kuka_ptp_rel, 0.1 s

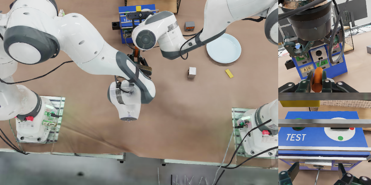R joints 33 33 32 -108 -82 134 113, 402 58 127, 64 9 -76, 14 -99 0, 77. L joints -56 31 -30 -133 100 89 -144, 287 65 123, 99 -1 -17, -6 -97 -25, 17. Camera -250 19 1061, 34 2 -94, 6 -100 0

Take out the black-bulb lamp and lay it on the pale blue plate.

R: PTP_REL {A1 -0.02, A2 0.01, A3 0.01, A4 0.01, A5 0.07, A6 0.08, A7 -0.09}
R: GRIP(74.0)
L: GRIP(0.0)
